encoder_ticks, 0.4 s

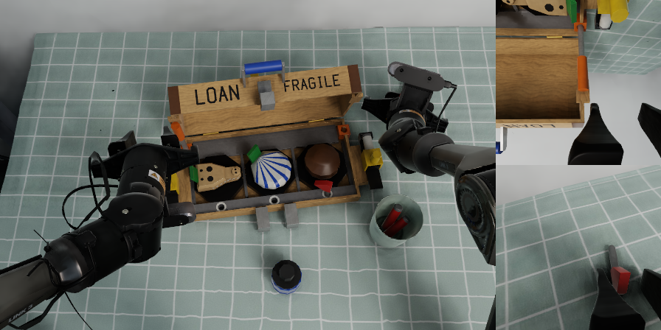R joints 19 119 -56 65 -28 -41, 471 -265 12, 72 -24 -65, -31 -95 1, 36. L joints -46 81 -42 71 42 73, 327 165 165, 79 10 -60, -12 99 1, 45. Camera 3 0 849, 38 3 -93, 0 -100 -3
2259,3396,1415,2784,1727,1578,36,1519,2974,1566,2857,2528,2884,45

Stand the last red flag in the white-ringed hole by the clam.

2259,3396,1415,2780,1729,1581,32,1519,2974,1566,2857,2528,2884,46
